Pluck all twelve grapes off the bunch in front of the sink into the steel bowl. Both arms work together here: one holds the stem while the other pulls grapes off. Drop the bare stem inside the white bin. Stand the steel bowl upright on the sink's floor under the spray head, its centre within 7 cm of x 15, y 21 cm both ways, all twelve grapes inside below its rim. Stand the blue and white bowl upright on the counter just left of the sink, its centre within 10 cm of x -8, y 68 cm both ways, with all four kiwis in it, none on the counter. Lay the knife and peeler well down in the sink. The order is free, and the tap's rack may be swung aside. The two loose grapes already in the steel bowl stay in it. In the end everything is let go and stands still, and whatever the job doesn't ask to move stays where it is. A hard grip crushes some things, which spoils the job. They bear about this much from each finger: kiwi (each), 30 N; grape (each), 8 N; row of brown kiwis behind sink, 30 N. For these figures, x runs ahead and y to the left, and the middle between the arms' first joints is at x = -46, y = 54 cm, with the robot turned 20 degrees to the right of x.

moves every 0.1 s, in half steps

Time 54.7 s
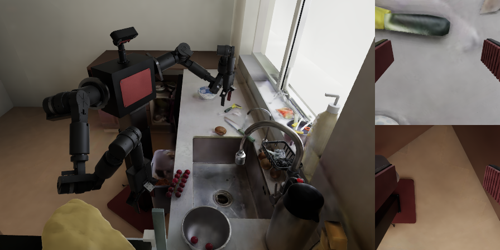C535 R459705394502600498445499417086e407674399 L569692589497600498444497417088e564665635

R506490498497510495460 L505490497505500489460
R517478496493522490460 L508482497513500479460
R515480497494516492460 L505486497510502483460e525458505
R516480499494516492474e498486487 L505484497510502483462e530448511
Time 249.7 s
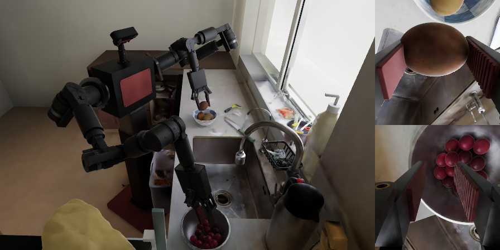C535 R520676356527594479422534553031e438639401 L528667535525596486587484546055e562575603

L498490526503506498500e501496509
L501498504
hold
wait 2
L515528536513486513500e518522516
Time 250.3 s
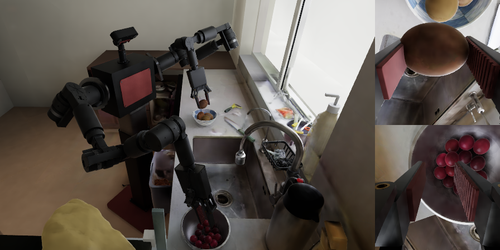C535 R520676356527594479422534553031e438639401 L529667538524596488588484546055e563576607

L534582617543460546500e553572560
L534610678561440575500e570606602
L516584651548444567500e552588600
L505536572521470531500e521540551
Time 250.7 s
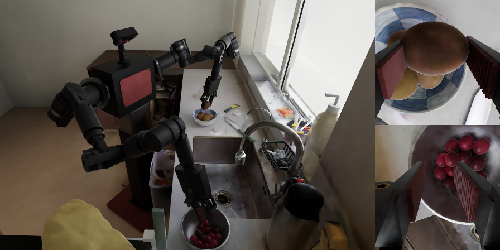C535 R520676356527594479422534553031e438639401 L534683565484596521573497568055e573590620

L500508517505492507500
hold
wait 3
L498508497
L495516496
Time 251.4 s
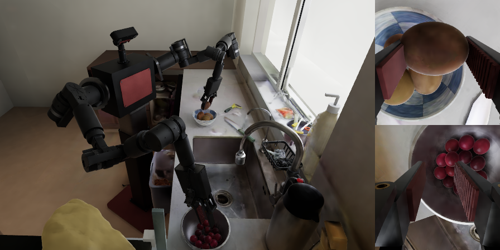C535 R520676356527594479422534553031e438639401 L533684565482596521572498570055e573591622

L497520499
L498518501
L498510501501500502520
L498504501501500502520
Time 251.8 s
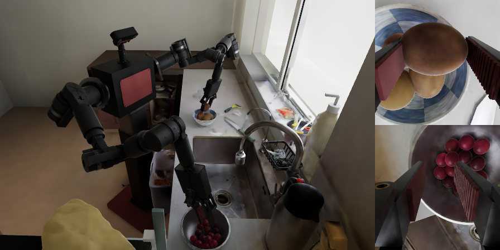C535 R520676356527594479422534553031e438639401 L533687565482596521572498570065e573592621

L498502501500500500516
L500500500
hold
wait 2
L502488499
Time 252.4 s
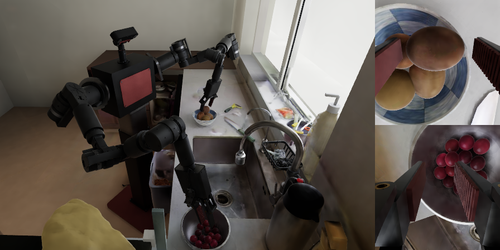C535 R520676356527594479422534553031e438639401 L533687565482596521572498570074e573592621

L503476498
L502482499
L501480497e502506499
L502474496e501506497
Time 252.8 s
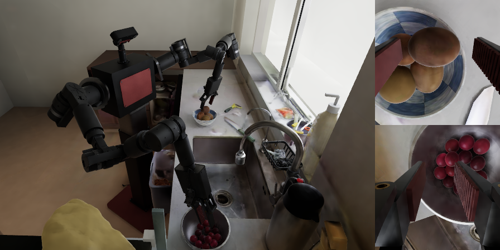C535 R520676356527594479422534553031e438639401 L533682565482596521572498570074e573592621

L502482496
L501482497500500500495
L501476497500500500495
L502480496500500500495
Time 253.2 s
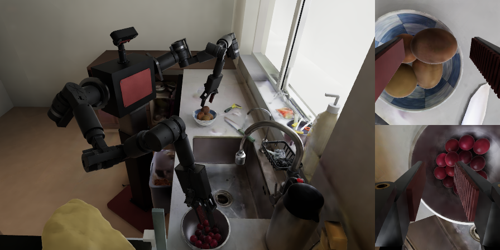C535 R520676356527594479422534553031e438639401 L534679565482596522572498570069e573591621

L502492499500500500494
L500498500500500500494
L500500500500502500494
L500500500500502500494
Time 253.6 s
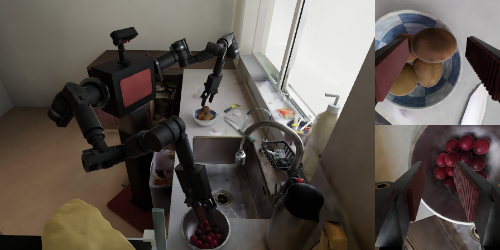C535 R520676356527594479422534553031e438639401 L534678564482596522572498569061e573591621

L500500500500500500494
L500500500500500500494
L500500500500500500494
L500500500500500500495
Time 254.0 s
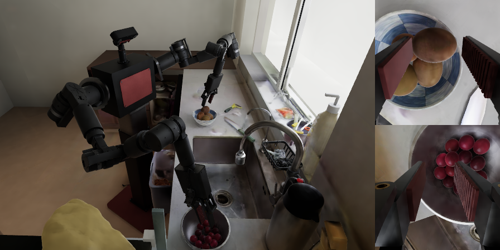C535 R520676356527594479422534553031e438639401 L534678564482596522572498569052e573591621

hold
hold
hold
L511506488496500498500e501500504
L546522457483502492500e501498516
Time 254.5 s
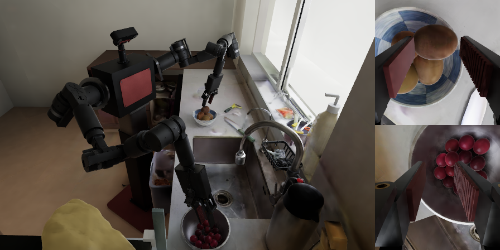C535 R520676356527594479422534553031e438639401 L536679562483597519573499569050e573591622

L591538421467504484500e501496533
L633542397456508474500e502498545
L657534390451516468500e501498550
L663518398455520466500e501500550
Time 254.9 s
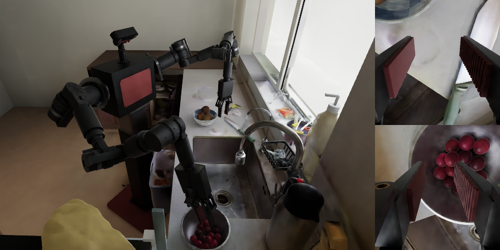C535 R520676356527594479422534553031e438639401 L563686540502599488580506560050e573590630

L650502415462522465500e499502544
L617492437471520469500e499502537
L570492464482512481500e500502524
L528496488493504493500e500502510
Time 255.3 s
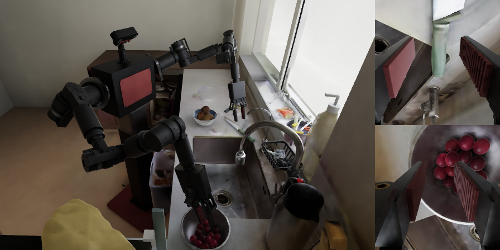C535 R520676356527594479422534553031e438639401 L583685529517594470587501549050e573591636

L506500498
hold
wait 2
L503510498500500500495
L504522495500500500495
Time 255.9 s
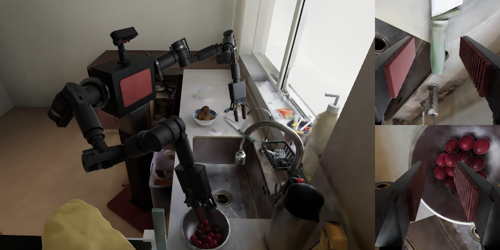C535 R520676356527594479422534553031e438639401 L583686528517593469587501549047e573591636

L505528494
L505528494
L505528494
L505528494
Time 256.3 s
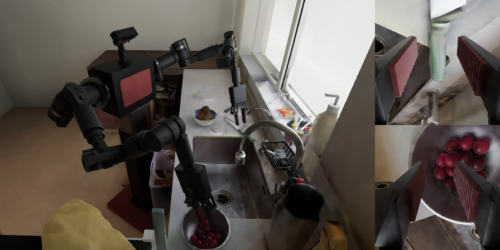C535 R520676356527594479422534553031e438639401 L584691527517593469587501549044e574592634

L505528494
L508528494
L507528493e505520489
L505528494e506522491
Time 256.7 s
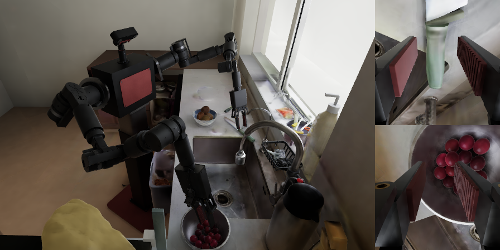C535 R520676356527594479422534553031e438639401 L586697526517594469587500549044e574594632

L501520497
L503516498
L505518497
L505518497
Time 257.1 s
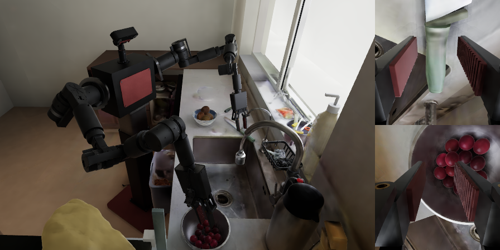C535 R520676356527594479422534553031e438639401 L587700525517594469587501549044e575596631

L502516496
L502516496
L501510497
L500504500500500500494
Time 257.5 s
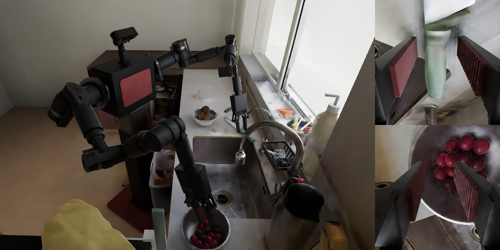C535 R520676356527594479422534553031e438639401 L587702524517594469587501549044e575597630

L502500499500500500494
L500502500500500500488
L500500500500500500488
L500500500500500500488
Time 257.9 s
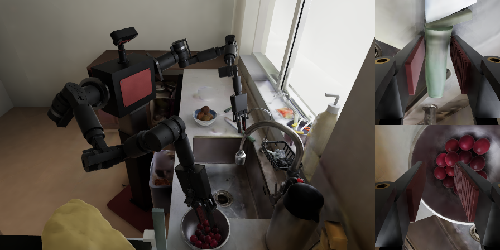C535 R520676356527594479422534553031e438639401 L587703524517593469587501549029e575597630

L500500500500500500488
L500502500500500500494
L500500500500500500494
L500488500500500500494
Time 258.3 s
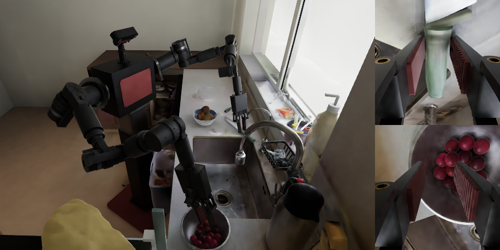C535 R520676356527594479422534553031e438639401 L587703524517594469587500549028e575597630

L500476500500500500504
L500480500
L501478497e501506504
L502474499e501506504
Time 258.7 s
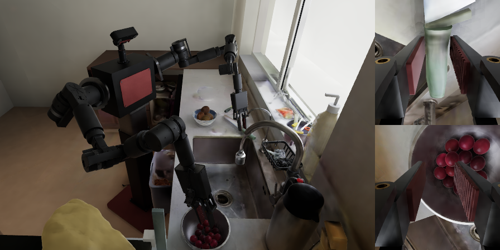C535 R520676356527594479422534553031e438639401 L587698524517594469587500549028e575597631

L500480500
L500492500
hold
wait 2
L497500488501498502500e500500486
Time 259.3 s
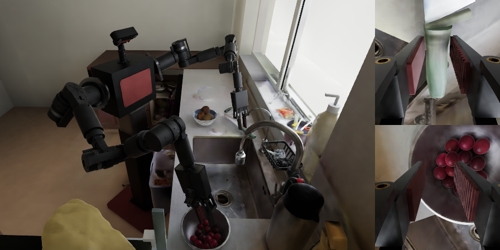C535 R520676356527594479422534553031e438639401 L587697524517594470587500549028e575597629

L490500454499494503500e499498452
L477500406496490505500e495498411
L460502370495488506500e485502375
L437504347496484508500e472506352
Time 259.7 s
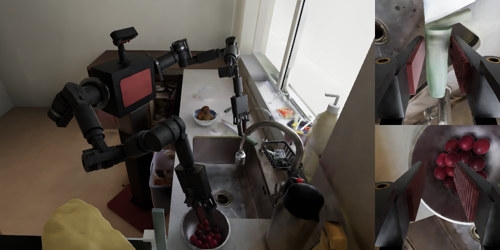C535 R520676356527594479422534553031e438639401 L582697505516594469582505558028e573597612

L417506339495484511500e456510343
L401508345495486511500e443512352
L398508364494488509500e439514372
L406508394496490508500e444514400
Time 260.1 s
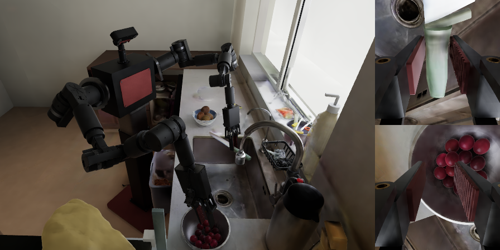C535 R520676356527594479422534553031e438639401 L564698476513594467574513566028e563599586

L440506437498494504500e461510439
L472504473e482504474
L494502495
hold
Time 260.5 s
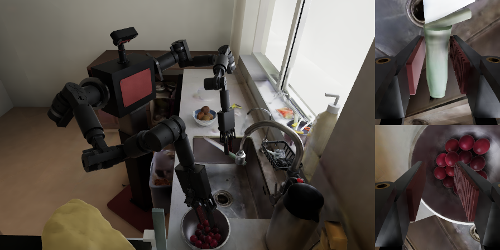C535 R520676356527594479422534553031e438639401 L558699470512593466572515567028e558601578

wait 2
L503528498503496501500e493512486
L514596493509486499500e472546456
L520676491513476494500e445590423
L513726498515472490500e419622410
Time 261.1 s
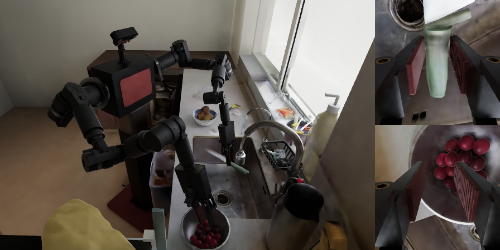C535 R520676356527594479422534553031e438639401 L563722468518595473563510577028e552611570

L498724504514476485500e403634418
L485682506510482486500e405622439
L478616503503492491500e434580467
L487550502e473534489
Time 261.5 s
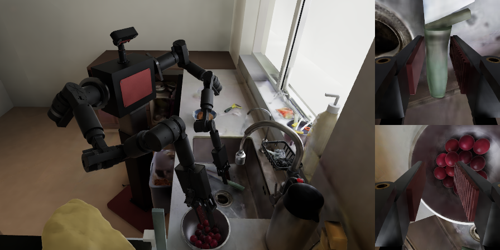C535 R520676356527594479422534553031e438639401 L561753469528594481554500584028e537632558

L496510501
hold
hold
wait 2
L500510500
